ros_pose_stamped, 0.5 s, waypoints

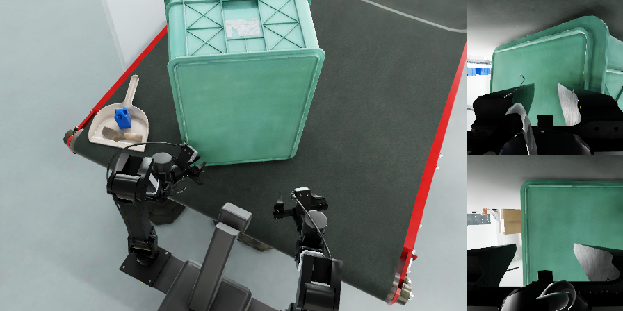R 362 -86 165, 78 58 -22, -59 81 1, 85. L 366 254 95, 88 -33 -35, 33 94 -5, 28. Camera -254 -177 1329, 48 23 -85, 45 -89 0
right_pose: {position: {x: 0.3617, y: -0.0861, z: 0.1653}, orientation: {x: -0.240, y: 0.744, z: 0.199, w: 0.592}}
right_gripper: {position: 0.0846}
left_pose: {position: {x: 0.3661, y: 0.2540, z: 0.0950}, orientation: {x: 0.127, y: 0.813, z: -0.115, w: 0.557}}
left_gripper: {position: 0.0283}

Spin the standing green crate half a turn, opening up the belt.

right_pose: {position: {x: 0.3618, y: -0.0859, z: 0.1650}, orientation: {x: -0.240, y: 0.744, z: 0.199, w: 0.591}}
right_gripper: {position: 0.0852}
left_pose: {position: {x: 0.4106, y: 0.3095, z: 0.1012}, orientation: {x: 0.179, y: 0.782, z: -0.138, w: 0.581}}
left_gripper: {position: 0.0305}
